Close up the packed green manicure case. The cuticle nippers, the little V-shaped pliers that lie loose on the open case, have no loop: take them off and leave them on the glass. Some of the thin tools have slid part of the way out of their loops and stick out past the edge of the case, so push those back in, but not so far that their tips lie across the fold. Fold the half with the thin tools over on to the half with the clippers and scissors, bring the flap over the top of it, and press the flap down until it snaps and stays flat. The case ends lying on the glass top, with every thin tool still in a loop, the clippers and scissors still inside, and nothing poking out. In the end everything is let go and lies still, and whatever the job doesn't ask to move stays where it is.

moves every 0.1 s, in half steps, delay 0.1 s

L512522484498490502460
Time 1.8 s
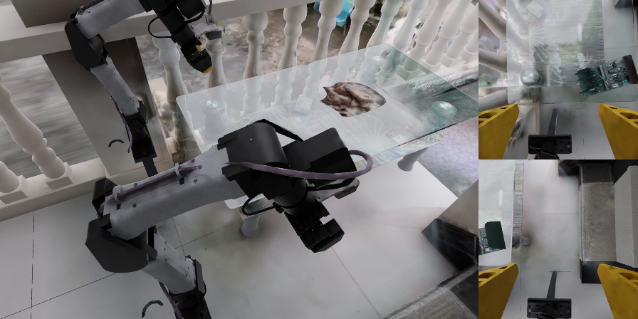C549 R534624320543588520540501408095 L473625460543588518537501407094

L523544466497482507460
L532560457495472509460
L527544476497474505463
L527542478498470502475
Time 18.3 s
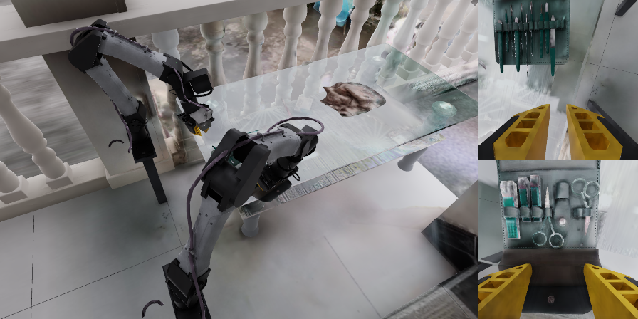C549 R525692391478594526580502560061 L467685440531592475422509438018

R463512522512502512500 L501488484491504495500
R473512508505502507500 L500492490493502497500
R480508499501502506500 L501494494
R483504497
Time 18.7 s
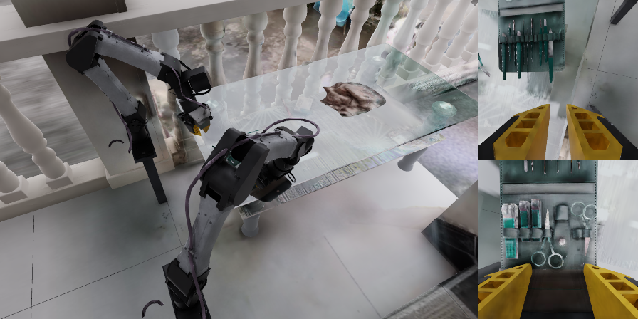C549 R522694395475591532579501561061 L468683438533590470421509439018

R485502496
R485502496
R485504496
R490500498
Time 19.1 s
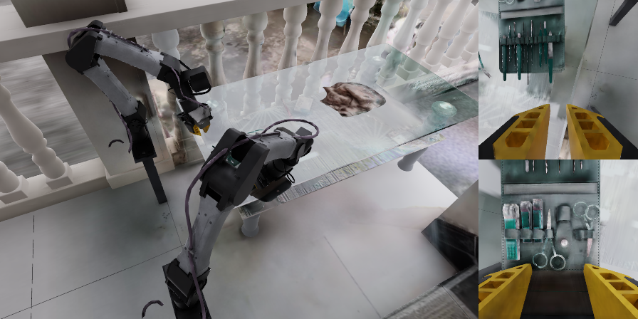C549 R521695395474591532580502560061 L468683437534589469421509440018

R494494499
R500492500
R500492502
R502490502
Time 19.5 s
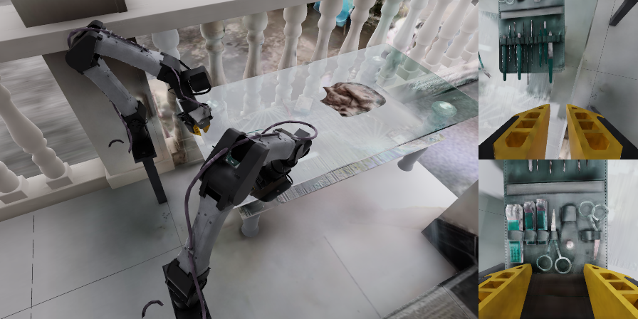C549 R520695395472591531580504560061 L468683437534589469421509440018

R502490502
R502490502
R502492502
R500492502
R500496500
hold
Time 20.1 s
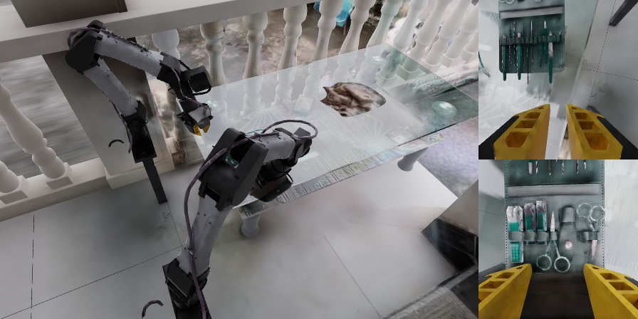C549 R520694395473591532580503560061 L468683437534589469421509439018

hold
hold
hold
L502510502518498513482
L505520503534498525482
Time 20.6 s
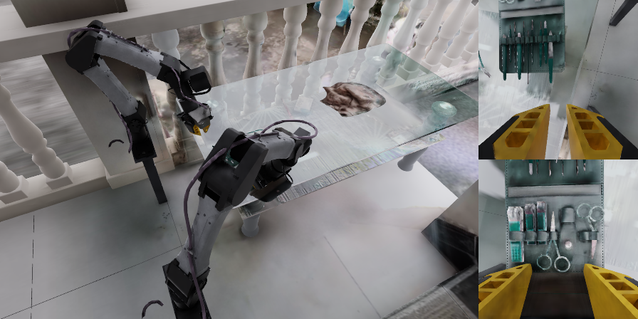C549 R520694395473591532580503560061 L467683437532590470421508439011

R500504500 L513524506548494533500
R500506500 L525520514554492532500
R498512498 L527520518557490530500
R498516498 L527520520559488529500
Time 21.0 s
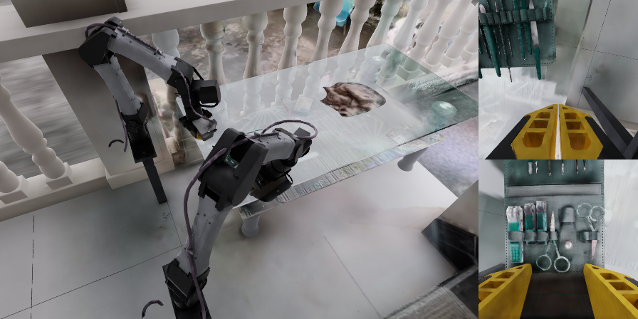C549 R520695395473591532580502560061 L466689436511599490419503442000

R497518496 L529518518554490524500
R498518498 L531518517552490520500
R498520498 L533518515538492512500
R498522498 L534518513529494506500
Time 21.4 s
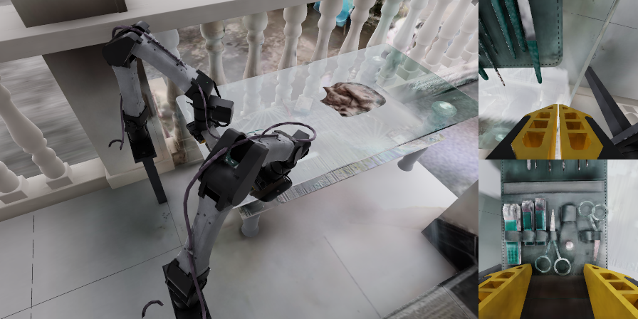C549 R520696395474591533580501560061 L468693436494599513419503441000

R497520496 L532518511518496499500
R497518496 L531518507512500496500
R497516496 L527512504506500497500
R498516498 L525506502
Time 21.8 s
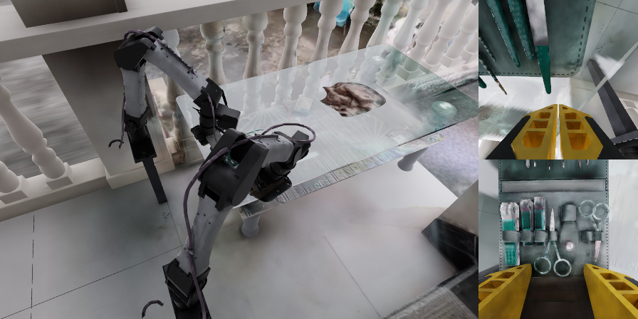C549 R520697395474591533580501560061 L470697438488596524421505440000

R498516498 L520500501
R497516496 L518500501
R497516496 L518500499
R497516496 L518500499
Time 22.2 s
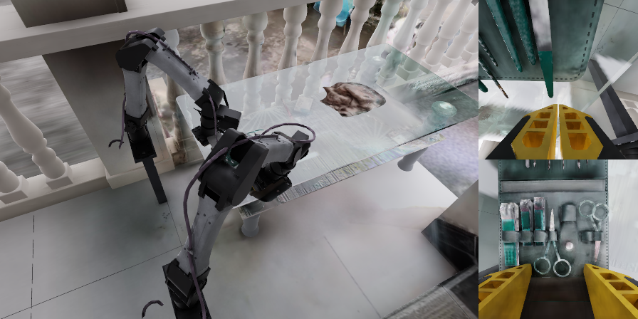C549 R520697395474591533580501560061 L471697438488596524420506440000

R497514496 L514500500
R497514496 L508500501
R500514498 L504500501
R500514498
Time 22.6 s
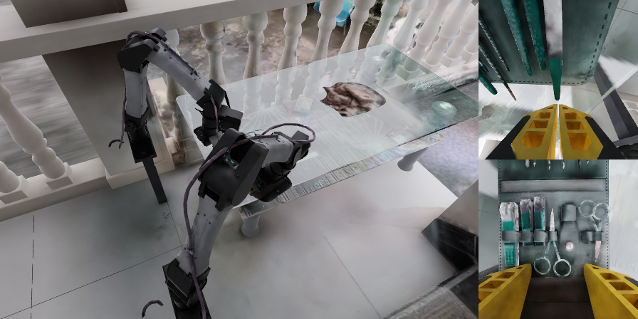C549 R520697395474591533580501560061 L473697438489596525420507440000

R500512498
R500512498
R500512498
R500510498
R500510498
R500510498
R500510498
R500510498
R500510498
R500510498
R500510498 L503508495
R500510498 L508514489
R500510498 L513514480
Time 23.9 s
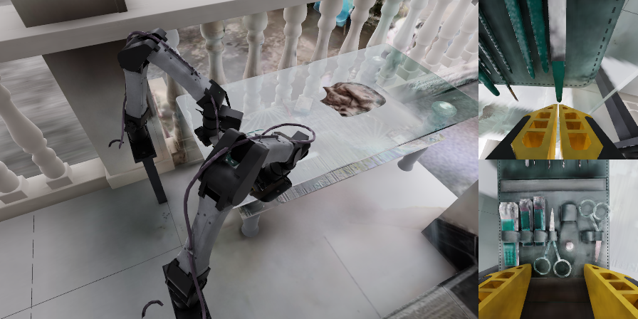C549 R520697395474591533580501560061 L474697438490596525420508440000

R500510498 L515512469
R500510498 L514510461
R500510498 L514510457
R500510498 L514510457494498499500
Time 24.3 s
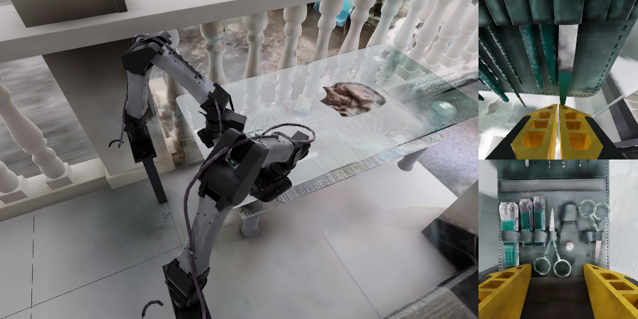C549 R520697395474591533580501560061 L476698437490595530420510441000

R498510498 L517510453490498498500
R500510498 L518512449485498496500
R500510498 L520512444485498496500
R500510498 L518512445483498497500
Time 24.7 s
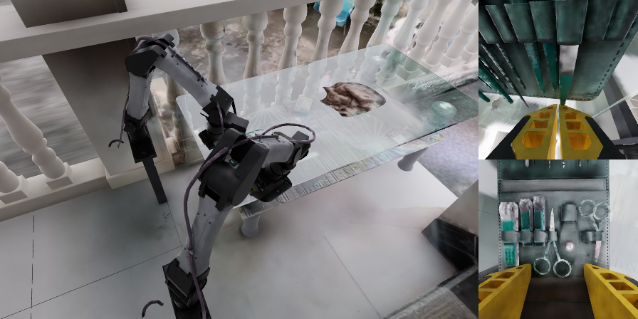C549 R520697395474591533580501560061 L477697436489594533420511442000

R500510498 L514514447483498497500
R500510498 L509516452482498499500
R500510498 L505516457484498500500
R500510498 L502518461484498502500
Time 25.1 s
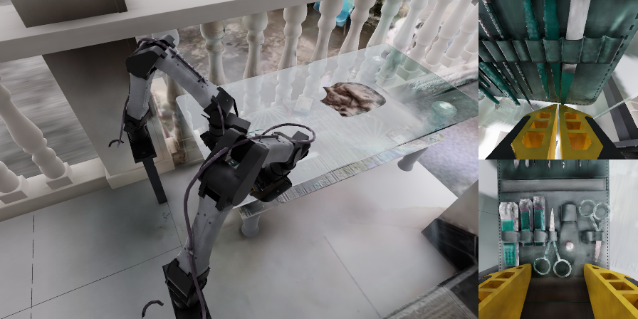C549 R520697395474591533580501560061 L480697434491594533420513442000

R500510498 L500518462484498502500
R500510498 L499516466484498500500
R500510498 L495516470484498500500
R500510498 L495516470484498500500
R500510498 L495516470484498500500
R500510498 L495516470484498500500
R500510498 L495516470484498500500
R500510498 L495516470484498500500
R500510498 L495516470484498500500
R500510498 L495516470484498500500
R500510498 L495516470484498500500
R500510498 L495516470484498500500
R500510498 L495516470484498500500
R500510498 L495516470484498500500
R500510498 L495516470484498500500
R500510498 L495516470484498500500
R500510498 L490502489484498500500
R500510498 L485490508484498500500
R500510498 L486488528484498500500
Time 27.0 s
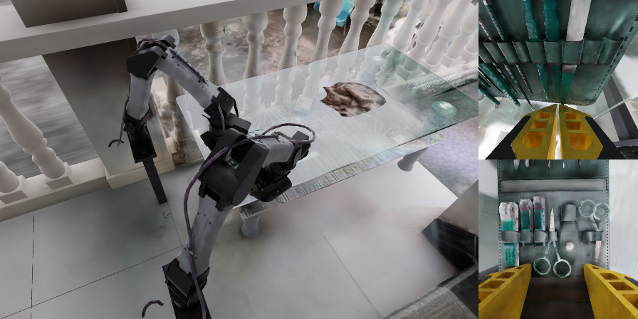C549 R520697395474591533580501560061 L480697434491594533420513442000

R500510498 L485486547486500502500
R500510498 L482488541492502503500
R500510498 L482490539494504503500
R500510498 L483490537494504503500
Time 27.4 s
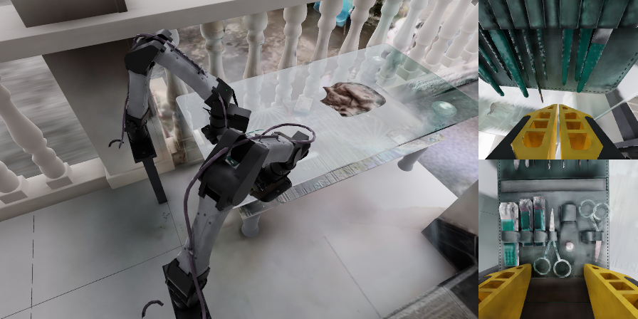C549 R520697395474591533580501560061 L480695440491596528421510439000

R500510498 L482488543
R500510498 L485490531
R500510498 L491498520
R500510498 L496504511
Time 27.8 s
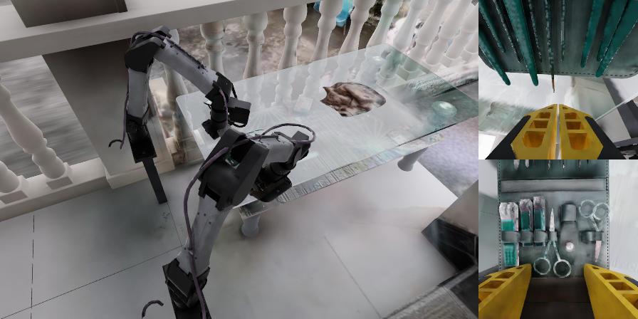C549 R520697395474591533580501560061 L480695445491596527421509439000

R500510498 L496506511
R500510498 L497508507
R500510498 L498512502
R500510498 L500516500
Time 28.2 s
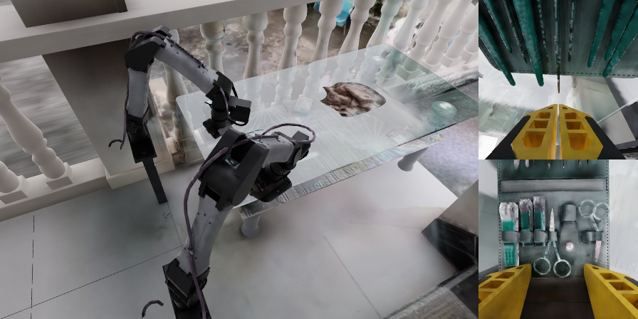C549 R520697395474591533580501560061 L481695446492596527421510440000

R500510498 L504518499
R500510498 L504512499
R500510498 L502506500
R500510498
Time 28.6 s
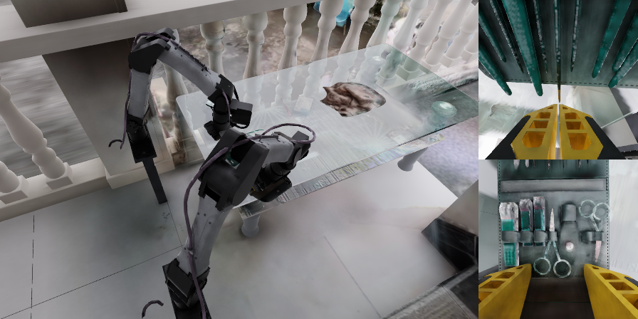C549 R520697395474591533580501560061 L482697446491596527420509440000

R500510498
R500510498
R500510498
R500510498
R500510498
R499510496
R500510498
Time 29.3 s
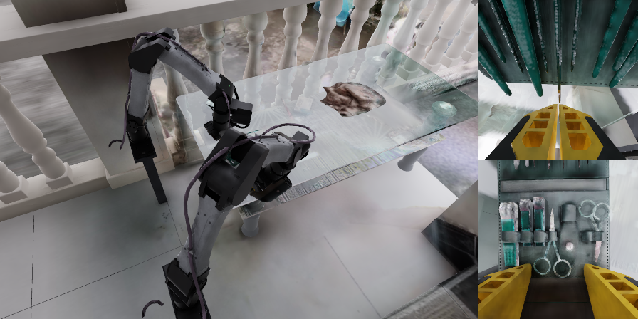C549 R520697395474591533580501560061 L482697446490596526420508440000

R500510498
R500510498
R500510498
R500510498
R500510498 L503504495
R500510498 L505510491
R499510496 L507512483
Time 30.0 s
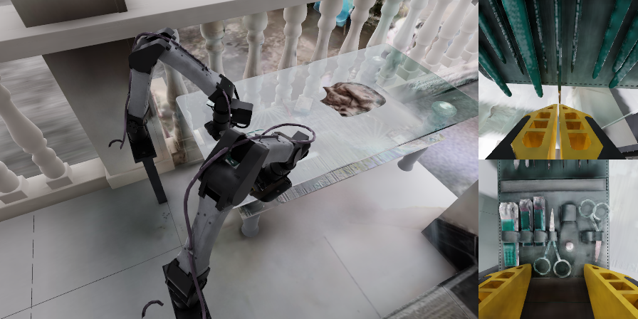C549 R520697395474591533580501560061 L482697446490596526420508440000

R500510498 L504512473
R500510498 L505512467
R500510498 L502512461
R500510498 L502512459
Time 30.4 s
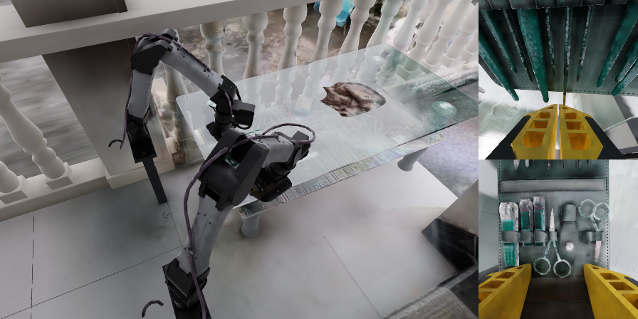C549 R520697395474591533580501560061 L484698445491596527420509440000

R500510498 L498512464
R500510498 L500512460
R500510498 L503512455494500501500
R500510498 L506512450492500501500
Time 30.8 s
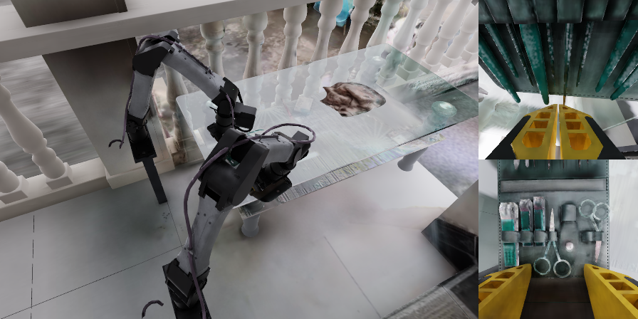C549 R520697395474591533580501560061 L485698444490595529421511440000

R500510498 L510512448490500500500
R500510498 L508514448488500500500
R500510498 L506514450488500498500
R500510498 L504514451488500498500
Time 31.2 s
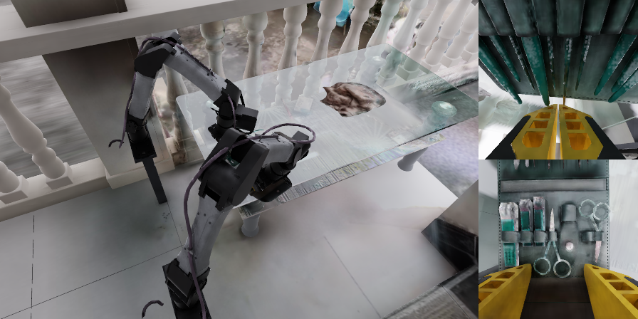C549 R520697395474591533580501560061 L485697443489594532420511440000

R500510498 L504514451486500498500
R500510498 L505514453486500498500
R500510498 L505514453486500500500
R500510498 L505514453486500498500
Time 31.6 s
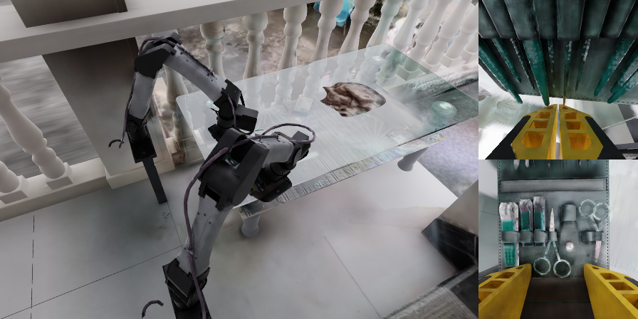C549 R520697395474591533580501560061 L485697443489594532421512440000

R500510498 L503516453486502498500
R500510498 L503516455486502498500
R500510498 L503516455486502498500
R500510498 L503514455486502498500
R500510498 L501516455486502500500
R500510498 L501516455486502500500
R500510498 L503516455486502498500
R500510498 L503516455486502498500
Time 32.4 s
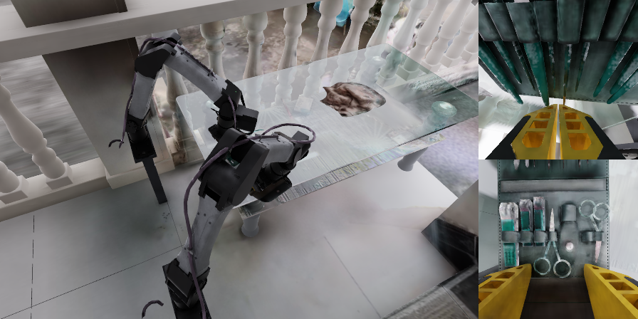C549 R520697395474591533580501560061 L486697443490594532421512440000

R500510498 L499514458486500500500
R499510496 L499514458486500500500
R499510496 L501514457486500500500
R499510496 L502516459486500500500
R499510496 L500514460486500500500
R499510496 L500516460486500500500
R499510496 L500516460486500500500
R499510496 L500516460486500500500
R499510496 L500516462486500500500
R500510498 L500516462486500500500
R500510498 L500514462486500500500
R500510498 L500514462486500500500
R500510498 L498516462486500500500
R499510496 L498516462486500500500
R499510496 L500500500500500500500
R499510496
R500510498
R500510498
R499510496 L492500503492500499500
R499510496 L485498508486500500500
R499510496 L483498507484500500500
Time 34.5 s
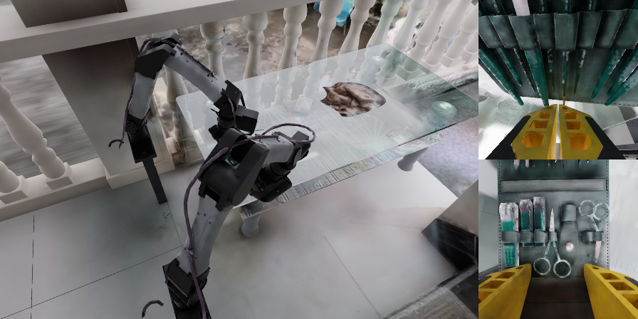C549 R520697395474591534580501560061 L486697442490594532420512441000

R499510496 L476496504488500502500
R499510496 L472496504494500503500
R499510496 L466494505
R499510496 L474498504
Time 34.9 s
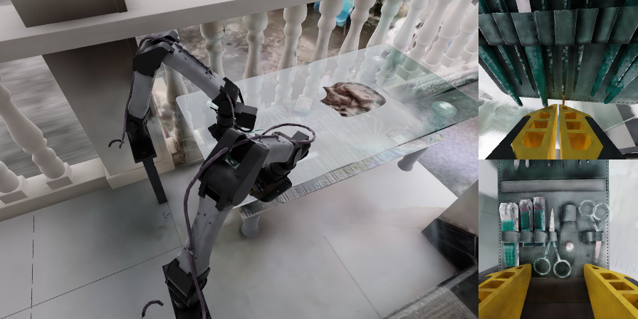C549 R520697395474591534580501560061 L486697442492596527420509440000

R499510496 L483500505
R499510496 L487500506
R499510496 L487500506
R499510496 L487500506
R500510498 L487500506
R499510496 L487500506
R499510496 L487500506
R499510496 L487500506
R500510498 L489500506
R499510496 L489500506
R499510496 L491500505
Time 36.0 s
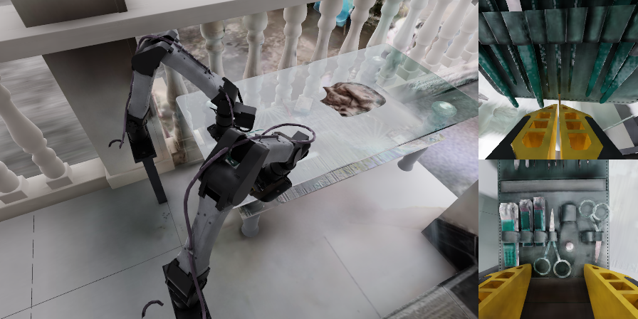C549 R520697395474590534580501560061 L485698442491596525420508440000

R499510496 L495500505
R499510496 L497500505
R499510496 L499500504
R499510496
R499510496
R499510496
R499510496 L502506498
R499510496 L505510493502502500500
R499510496 L505512477
R500510498 L504512463
R499510496 L507512454
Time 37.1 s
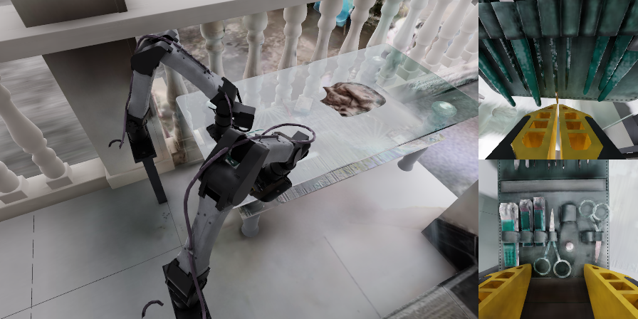C549 R520697395474590534580501560061 L484698442491596526420508440000

R499510496 L513512443
R499510496 L514514449
R499510496 L513514455
R499510496 L512514458492500499500
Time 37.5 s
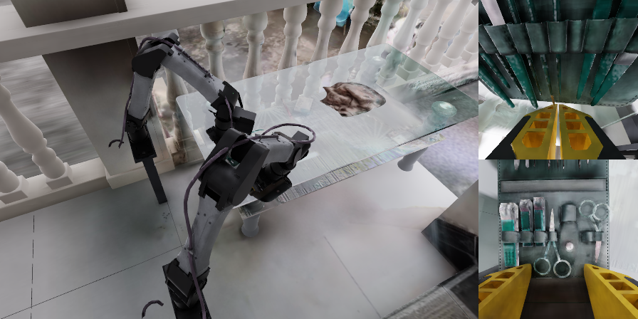C549 R520697395474590534580501560061 L484698440490595530420511441000

R499510496 L512514460492500499500
R499510496 L506498485492500499500
R500510498 L501486506492500499500
R499510496 L500486510492500499500
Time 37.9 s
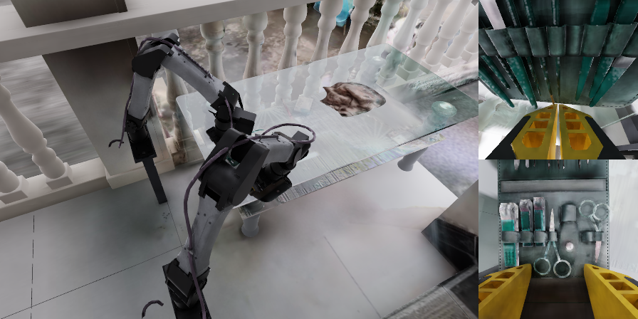C549 R520697395474590534580501560061 L484698439490595530420511441000

R499510496 L497482523492502499500
R499510496 L496480539
R499510496 L495476547
R499510496 L499474545501504496500
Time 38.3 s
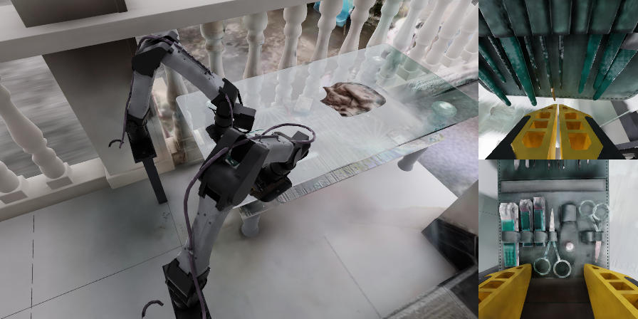C549 R520697395474590534580501560061 L483698442488596526420506440000

R499510496 L505474530501504494500
R499510496 L512482522501504492500
R499510496 L517488518503504491500
R499510496 L517488516503502493500
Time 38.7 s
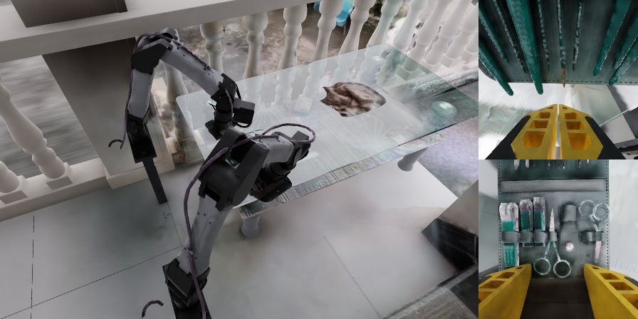C549 R520697395474590534580501560061 L482697446488596525420505440000

R499510496 L516492512503502495500
R499510496 L518496509503502495500
R499510496 L522500509503502495500
R499510496 L523504507503500495500
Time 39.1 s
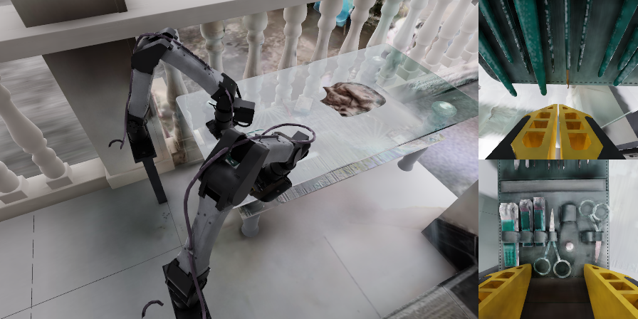C549 R520697395474590534580501560061 L483697446489596525420506441000

R499510496 L521500507
R499510496 L521498507503500495500
R499510496 L519498507503500495500
R499510496 L519498507
R499510496 L517498507
R499510496 L517498507
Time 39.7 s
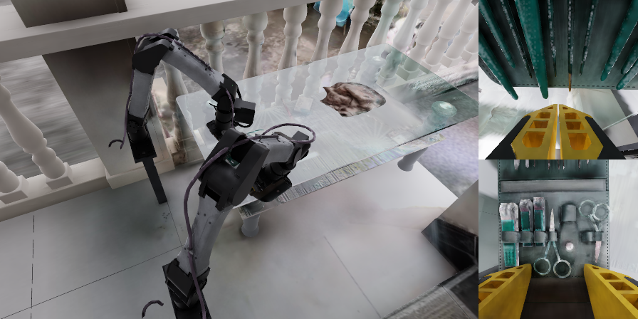C549 R520697395474590534580501560061 L483698446489596525420506441000

R499510496 L515498508
R499510496 L513498508
R499510496 L509498507
R499510496 L507498507
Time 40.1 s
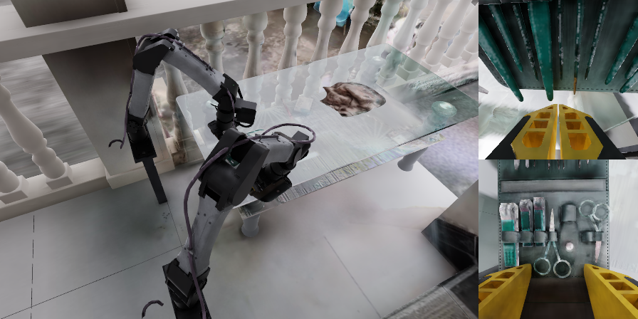C549 R520697395474590534580501560061 L485698446490596525420507441000

R499510496 L507500507
R499510496 L505500505
R499510496 L501500504
R499510496
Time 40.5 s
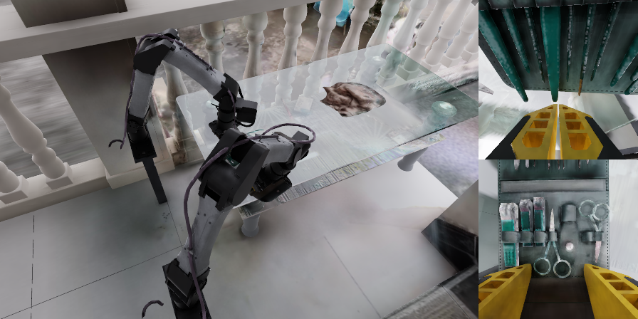C549 R520697395474590534580501560061 L486698446491596525420508441000

R499510496
R499510496
R499510496 L504506497
R499510496 L507512493502498500500
R499510496 L509512480
R499510496 L509514466
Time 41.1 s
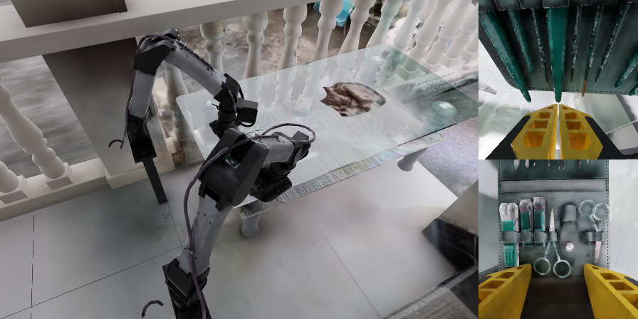C549 R520697395474590534580501560061 L486698447491596526420508441000

R499510496 L510514458
R499510496 L508514448
R499510496 L509514442492498501500
R499510496 L510514436490498502500
